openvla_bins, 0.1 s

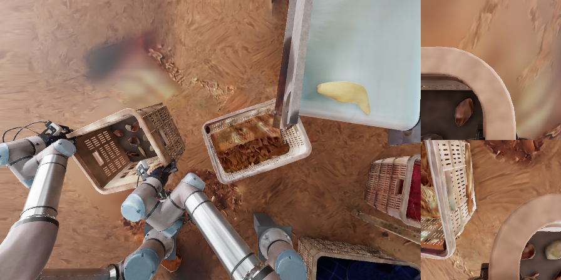R -185 108 851, 19 -37 91, -91 29 30, 24. L -686 -32 938, 25 -29 92, -34 -92 -19, 24. Camera 1290, -6 -10 -99

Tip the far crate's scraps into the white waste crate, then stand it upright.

139 115 114 133 131 120 0 138 126 119 134 131 120 1
